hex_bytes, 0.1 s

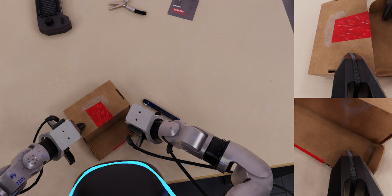R -43 803 264, -70 65 30, 38 -1 92, 0. L -165 749 249, 52 54 66, 59 34 -73, 0. Camera 815, 0 92 40, 100 0 0

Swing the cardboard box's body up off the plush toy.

800800800800800800FFF80D86380087F7DD748FFF
